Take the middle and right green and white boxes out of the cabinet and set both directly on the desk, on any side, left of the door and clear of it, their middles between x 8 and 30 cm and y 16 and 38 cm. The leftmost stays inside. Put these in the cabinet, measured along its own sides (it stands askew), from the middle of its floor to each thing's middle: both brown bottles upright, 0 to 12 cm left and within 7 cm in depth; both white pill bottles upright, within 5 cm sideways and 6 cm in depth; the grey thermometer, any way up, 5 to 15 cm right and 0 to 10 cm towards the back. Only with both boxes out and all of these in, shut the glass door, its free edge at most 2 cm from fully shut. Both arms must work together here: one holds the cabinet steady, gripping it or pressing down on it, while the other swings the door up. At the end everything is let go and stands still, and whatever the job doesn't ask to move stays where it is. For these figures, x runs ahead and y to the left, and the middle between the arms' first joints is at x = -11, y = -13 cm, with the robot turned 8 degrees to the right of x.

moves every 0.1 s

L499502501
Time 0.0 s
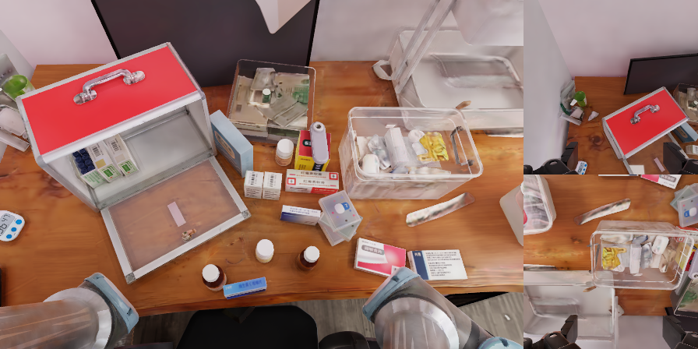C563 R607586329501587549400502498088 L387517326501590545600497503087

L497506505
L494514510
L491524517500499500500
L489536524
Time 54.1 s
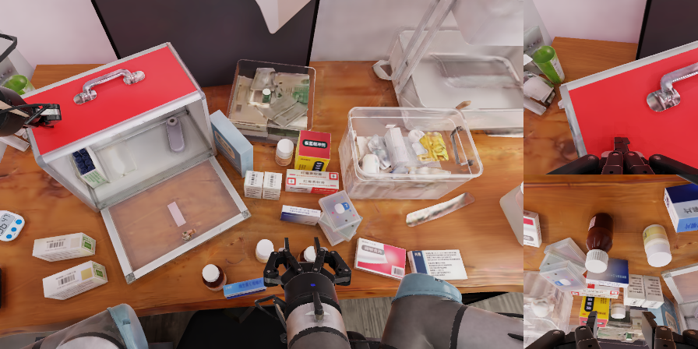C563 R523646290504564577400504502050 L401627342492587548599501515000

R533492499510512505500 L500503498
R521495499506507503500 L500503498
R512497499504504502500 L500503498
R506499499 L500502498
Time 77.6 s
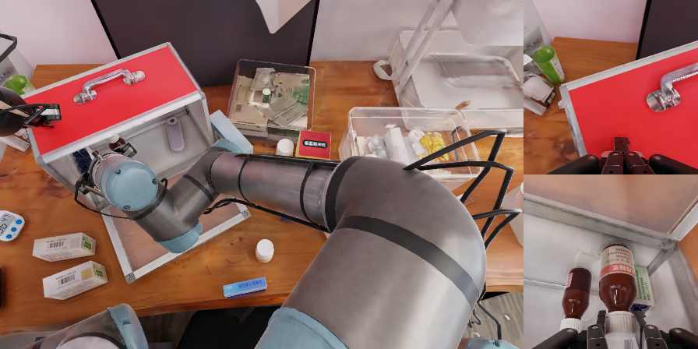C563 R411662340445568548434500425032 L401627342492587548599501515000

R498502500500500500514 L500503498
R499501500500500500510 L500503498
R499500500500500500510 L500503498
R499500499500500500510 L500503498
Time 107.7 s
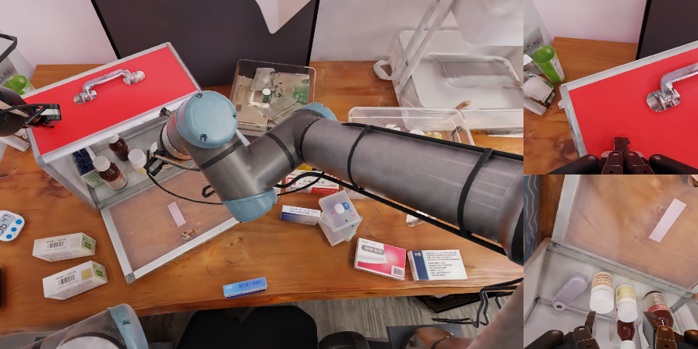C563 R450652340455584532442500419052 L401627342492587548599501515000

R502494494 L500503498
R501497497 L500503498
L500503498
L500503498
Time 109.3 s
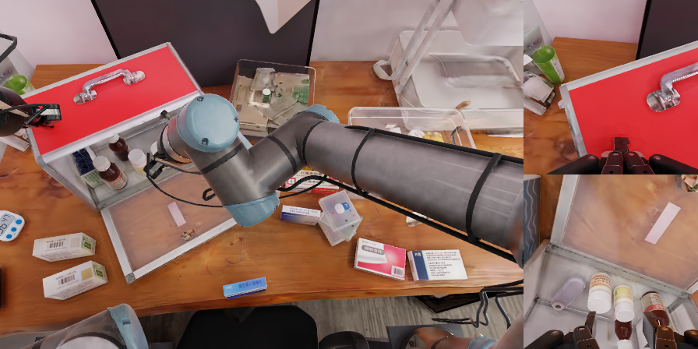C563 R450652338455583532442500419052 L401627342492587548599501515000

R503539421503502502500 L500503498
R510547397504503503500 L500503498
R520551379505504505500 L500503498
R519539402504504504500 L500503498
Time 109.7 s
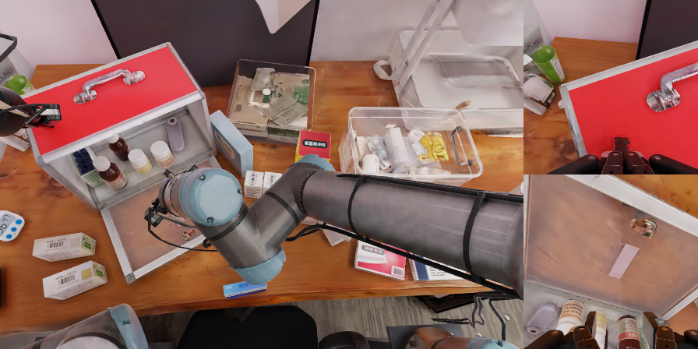C563 R451662316454581535440501420052 L401627342492587548599501515000

R528535401504504505500 L500503498
R534530406503504505500 L500502498
R537525411503503506500 L500503498
R534519427502503505500 L500503498
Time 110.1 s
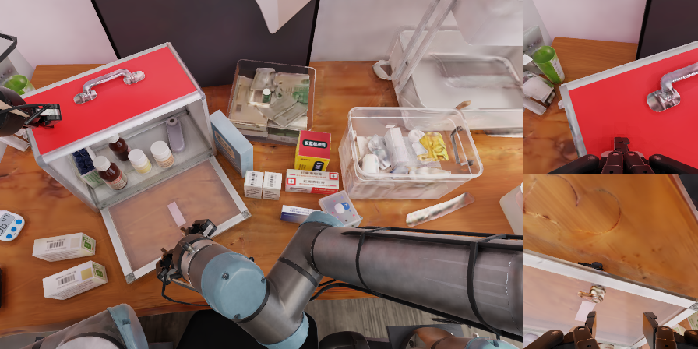C563 R458670294452578539437501422052 L401627342492587548599501515000

R525512449501502504500 L500503498
R516506469 L500503498
R509503484 L500503498
R505501492 L500502498
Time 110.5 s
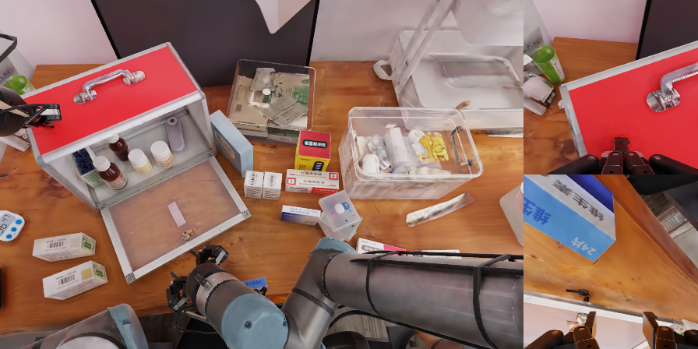C563 R462673284450577540436499423052 L401627342492587548599501515000

R503500496 L500503498
R502500497 L500503498
R501499498 L500503498
L500503498
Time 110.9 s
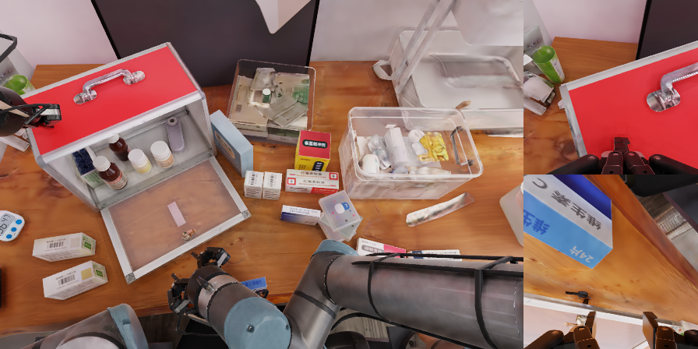C563 R463673283450577540436499423052 L401627342492587548599501515000

L500503498
L500503498
L500503498
L500502498
R496505500500500500460 L500503498
R493509500500500500460 L500503498
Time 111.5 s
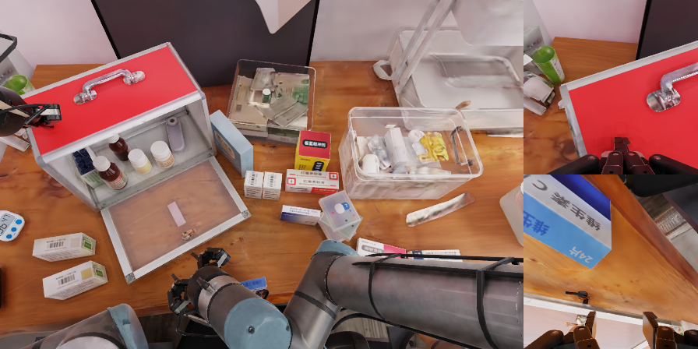C563 R463673283450577540436499423052 L401627342492587548599501515000

R489513500500500500460 L500503498
R487517499 L500503498
R486518499500500500462 L500503498
R485519499500500500477 L500503498
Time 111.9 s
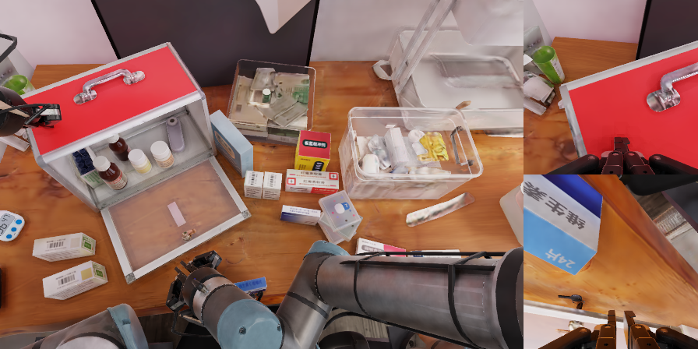C563 R460676283450577540436499423012 L401627342492587548599501515000

R485519499500500500488 L500503498
R485519499500500500488 L500502498
R485519499 L500503498
R485519499 L500503498
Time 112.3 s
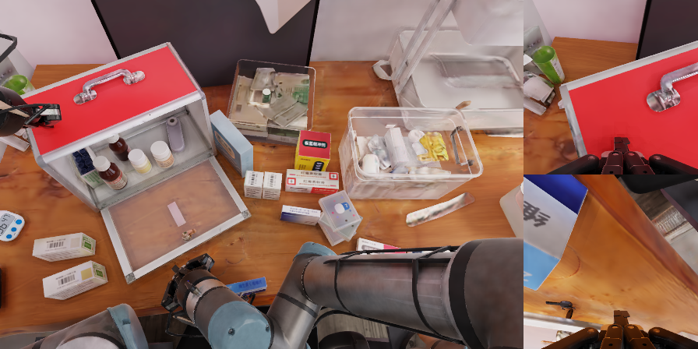C563 R457681283450577540436499423000 L401627342492587548599501515000

R487519500 L500503498
R488518502 L500503498
R489515504 L500503498
R490512505 L500503498
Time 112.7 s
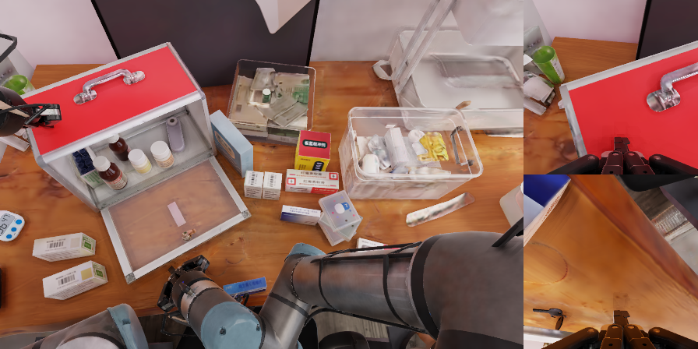C563 R454685283450577540436499423000 L401627342492587548599501515000

R491507506 L500503498
R491502507 L500502498
R493494507 L500503498
R494488506 L500503498
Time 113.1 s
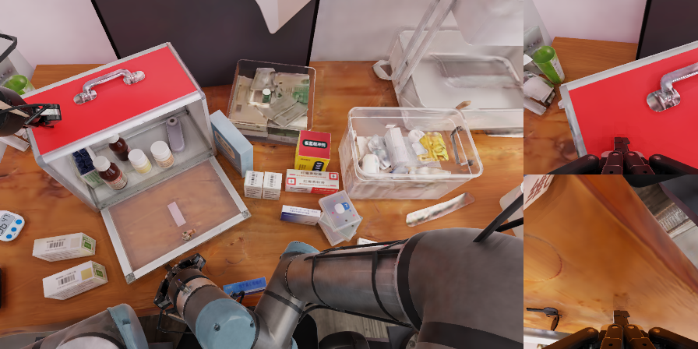C563 R452685284450577540436499423000 L401627342492587548599501515000

R496483506 L500503498
R496478506 L500503498
R497482505 L500503498
R497481506 L500503498
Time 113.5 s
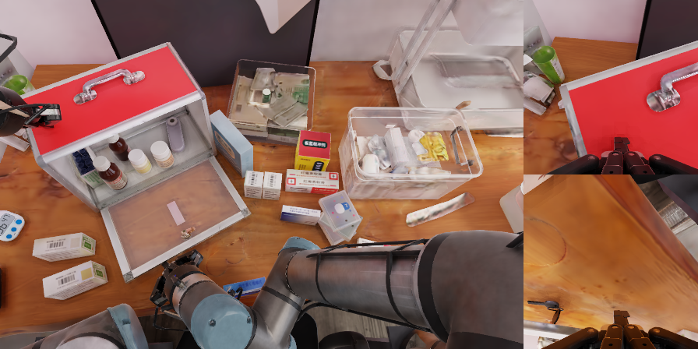C563 R451681285451577540436499423000 L401627342492587548599501515000

R496480506 L500502498
R496479507 L500503498
R496477507 L500503498
R496480507 L500503498
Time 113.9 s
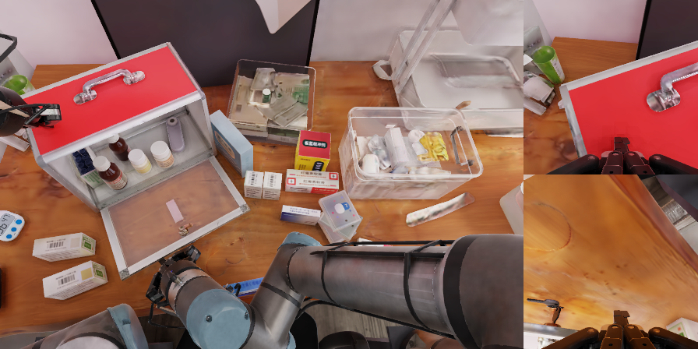C563 R450677287451577540436499423000 L401627342492587548599501515000

R496480508 L500503498
R495480508 L500503498
R495479509 L500503498
R494478510 L500503498
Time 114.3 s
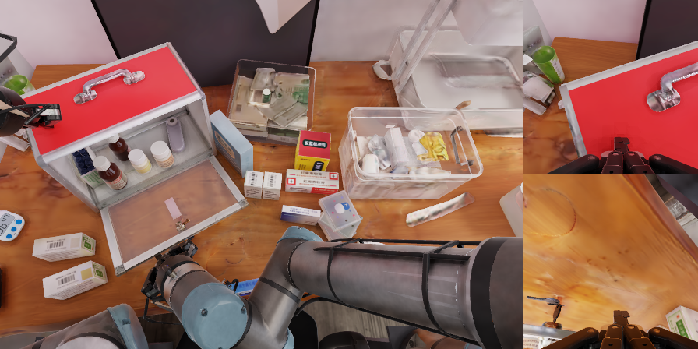C563 R449672288451577540436499423000 L401627342492587548599501515000

R495481509 L500503498
R495481510 L500503498
R494480510 L500502498
R494479511 L500503498
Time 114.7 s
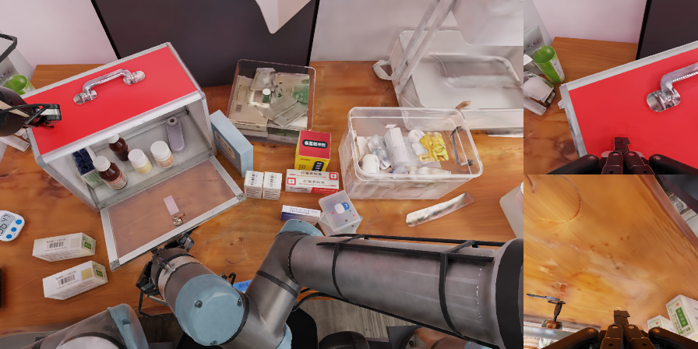C563 R448667290451577540436499423000 L401627342492587548599501515000

R493478512 L500503498
R494482510 L500503498
R494482511 L500503498
R494482511 L500503498
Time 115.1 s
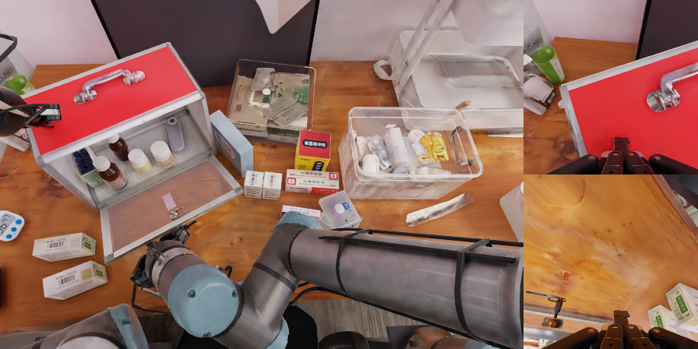C563 R446663293450577540436499423000 L401627342492587548599501515000

R493481512 L500503498
R493480513 L500503498
R494482512 L500503498
R493483512 L500502498
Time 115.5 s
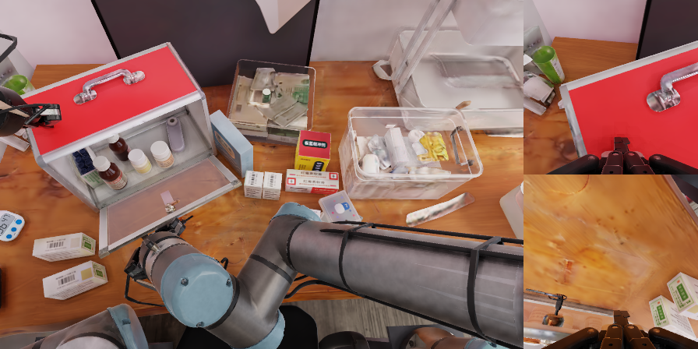C563 R445659295450577540436499423000 L401627342492587548599501515000

R493483513 L500503498
R492482514 L500503498
R491481515 L500503498
R492484513 L500503498
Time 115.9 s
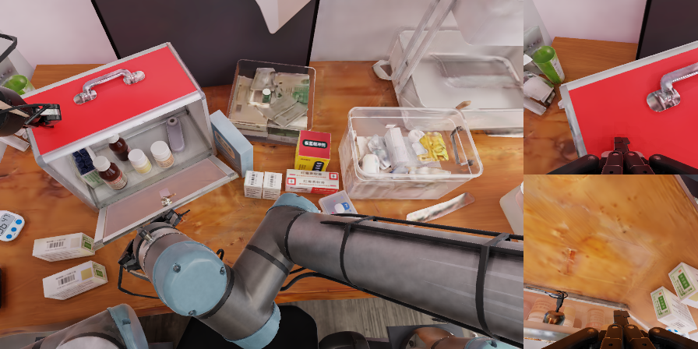C563 R443655298451577540436499423000 L401627342492587548599501515000

R492484514 L500503498
R492485515 L500503498
R491484516 L500503498
R491485516 L500503498
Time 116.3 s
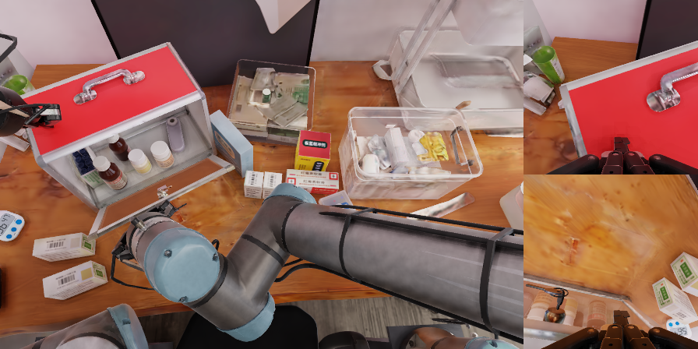C563 R441651301450577540436499423000 L401627342492587548599501515000

R491485516 L500502498
R491485517 L500503498
R490486517 L500503498
R490486518 L500503498
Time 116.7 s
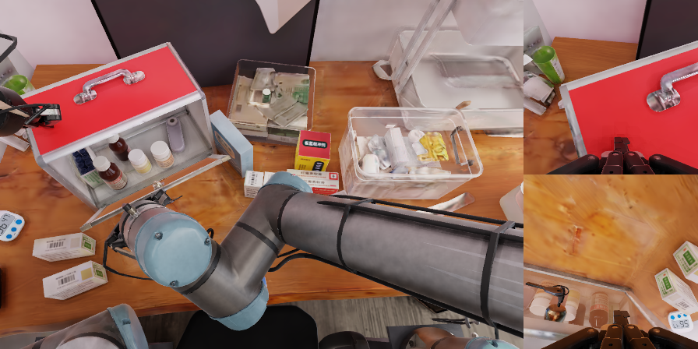C563 R439648305450577540436499423000 L401627342492587548599501515000

R489488518 L500503498
R489489519 L500503498
R489490519 L500503498
R489490519 L500503498
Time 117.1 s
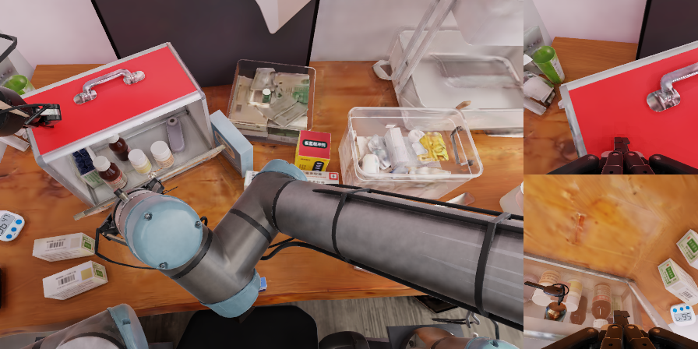C563 R437645309450577540436499423000 L401627342492587548599501515000

R489491520 L500503498
R489491520 L500503498
R489492520 L500503498
R488493520 L500503498
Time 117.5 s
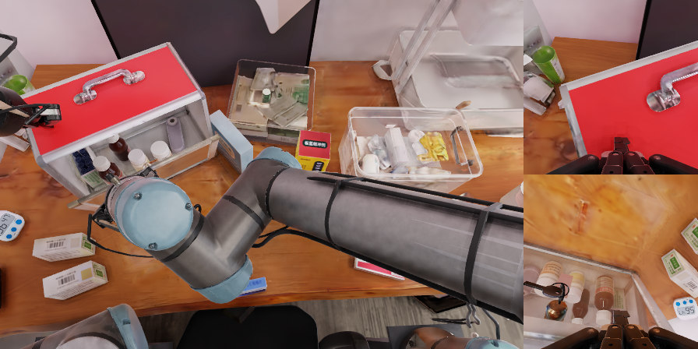C563 R434642314450577540436499423000 L401627342492587548599501515000

R488494521 L500503498
R488495521 L500502498
R488495521 L500503498
R488496521 L500503498
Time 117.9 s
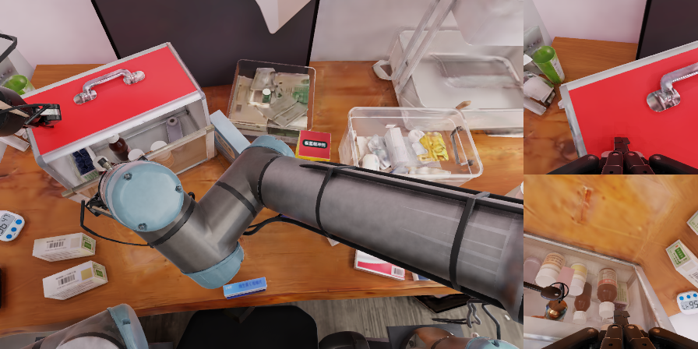C563 R431641318450577540436499423000 L401627342492587548599501515000

R488497521 L500503498
R488497521 L500503498
R488498522 L500503498
R488498522 L500502498
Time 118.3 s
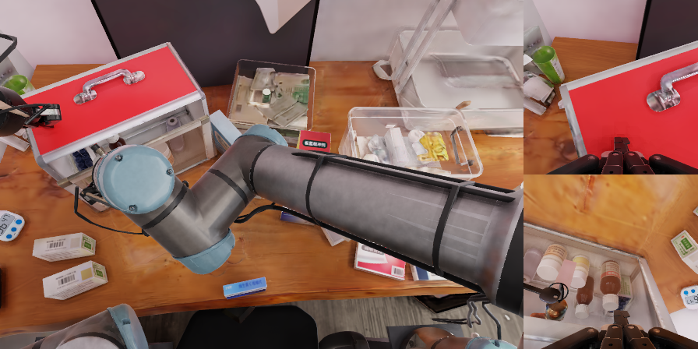C563 R429640323450577540436499423000 L401627342492587548599501515000

R491499517 L500503498
R494500512 L500503498
R496501507 L500503498
R498501504 L500503498
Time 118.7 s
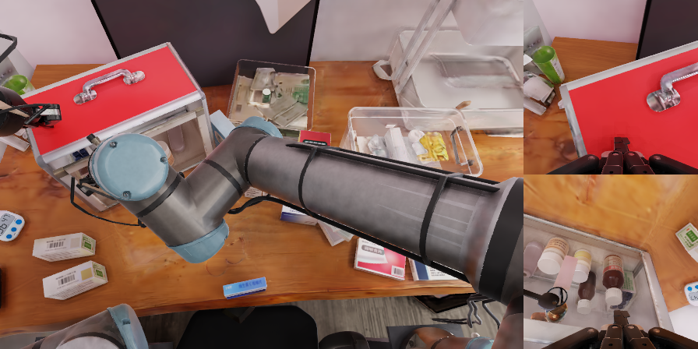C563 R427639326450577540436499423000 L401627342492587548599501515000

R502497500 L500503498
R507493495 L500503498
R511489492 L500503498
R513485489 L500503498
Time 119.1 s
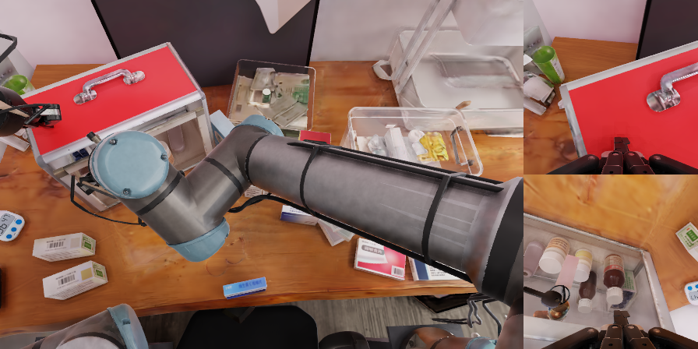C563 R428638326450577540436499423001 L401627342492587548599501515000

R519479484501500500540 L500492498499500500540
R524473480501500500540 L500481499499500500540
R529468476501500500540 L500470499499500500540
R532465473500500500540 L500459500500500500540
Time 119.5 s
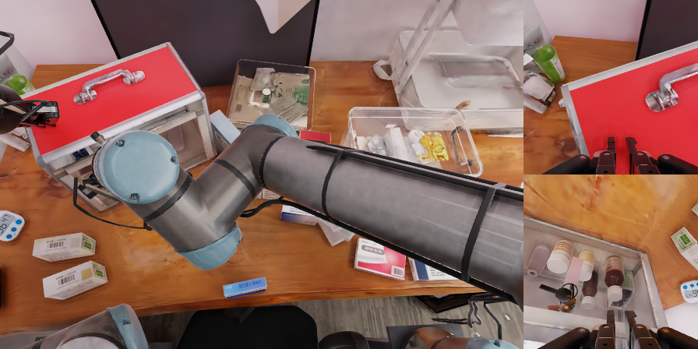C563 R432632322450577541436500423022 L401624342493588547599500515021

R532465472500500500540 L500454500500500500540
R531466473500500500540 L500453500500500500540
R523475479500500500540 L500463500500500500540
R516483485500500500540 L500474500501500500540
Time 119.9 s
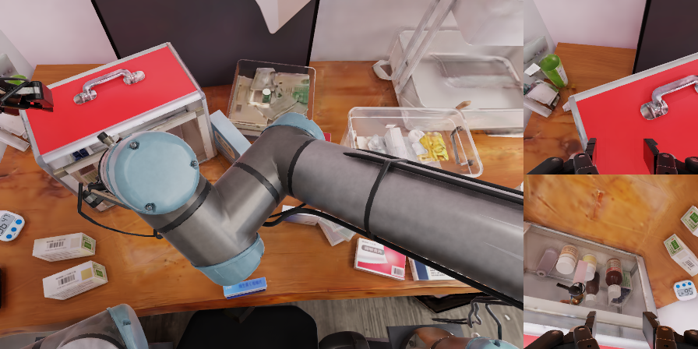C563 R439625317450577541436500423059 L401614342493588547599500515059

R509490490500500500536 L500484500501500500535
R505495493500500500522 L500491500501500500522
R503498495500500500509 L500494500501500500509
R502499496500500500507 L500496500500500500507
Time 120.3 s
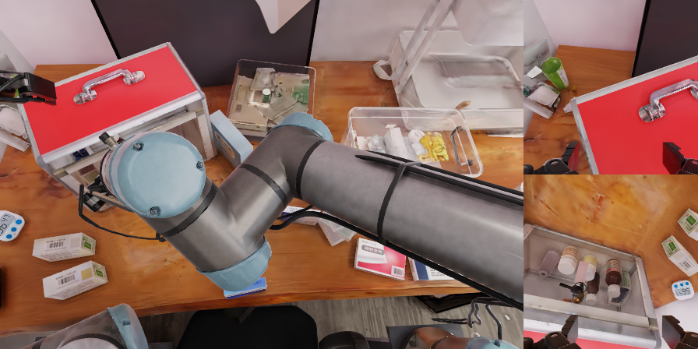C563 R441623315450577541436500423087 L401612342493588547599500515087

R502500497 L500497500
R501500498
hold
hold
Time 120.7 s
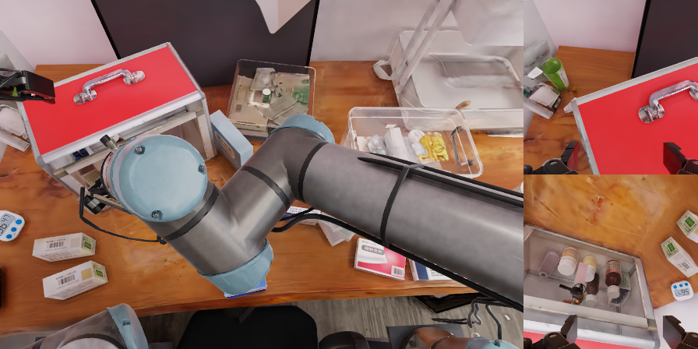C563 R441623315450577541436500423088 L401611342493588547599500515088

hold
hold
hold
hold
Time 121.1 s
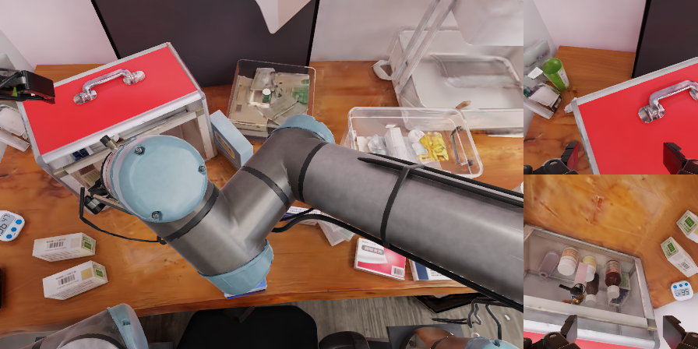C563 R441623315450577541436500423088 L401611342493588547599500515088

hold
hold
hold
hold
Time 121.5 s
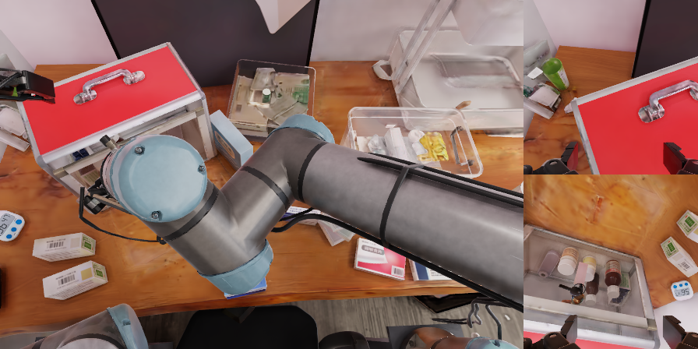C563 R441623315450577541436500423088 L401611342493588547599500515088

hold
hold
hold
hold
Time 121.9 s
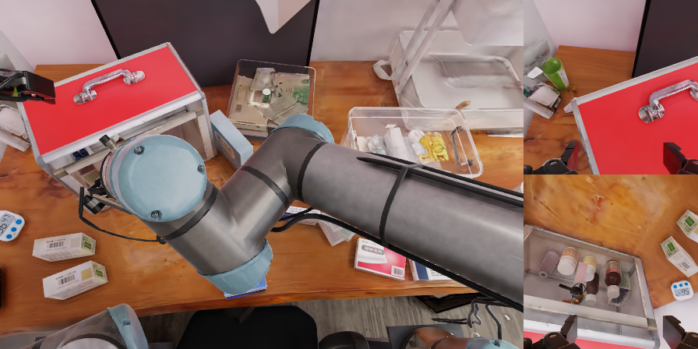C563 R441623315450577541436500423088 L401611342493588547599500515088

done
